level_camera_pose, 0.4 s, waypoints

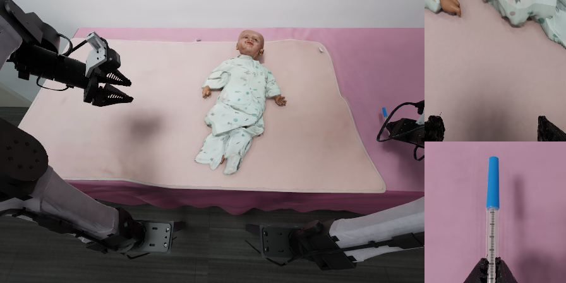R 599 508 281, 13 73 67, 97 6 -25, 7. L -236 358 313, 67 72 18, 28 -1 -96, 59. Camera 561, -1 91 41, 100 1 0
R650627320513573567597506475007 L441589328567572518528499404059

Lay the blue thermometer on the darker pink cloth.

R658636319521571568595501470001 L441590328567572518528499404060
